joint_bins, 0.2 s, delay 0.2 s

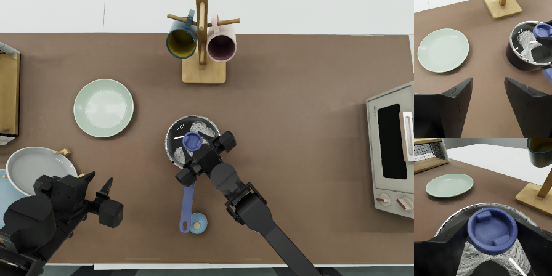R joints 41 141 115 1 0 0, 524 38 125, 69 60 -41, 65 -76 -1, 53. L joints -21 97 90 -43 0 0, 427 252 216, 61 -22 -76, -34 -94 0, 41. Camera 465 -2 749, 11 0 -99, 0 -100 0

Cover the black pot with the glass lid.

129 128 128 128 129 126 220 128 128 128 128 128 128 123
